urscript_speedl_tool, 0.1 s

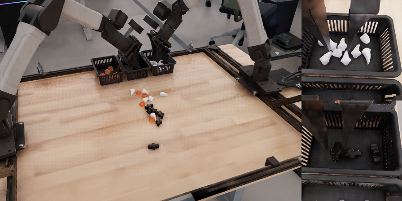R 27 554 1111, -60 76 -25, -38 1 93, 29. L -67 556 1047, 68 69 25, 37 -3 -93, 27. Camera 595, 0 57 82, 100 0 0

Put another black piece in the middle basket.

speedl(in_tool([0.030, 0.001, -0.028, -0.01, 0.04, -0.03]), a=5) # right
rq_move(167) # right
speedl(in_tool([0.212, 0.110, -0.276, -0.43, -0.08, 0.54]), a=5) # left
rq_move(161) # left
